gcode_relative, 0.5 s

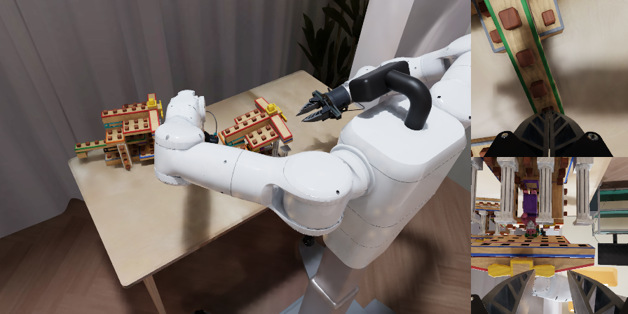R 380 -163 225, 22 94 -27, -98 22 -1, 32. L 500 190 90, 0 0 -100, -86 51 0, 0. Camera -238 542 957, 57 -40 -71, -58 -82 0

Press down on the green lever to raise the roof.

T1 G91 G1 X0.0 Y0.0 Z0.0 A0.0 B0.0 C0.0 S32.6
T2 G91 G1 X0.8 Y-3.3 Z11.0
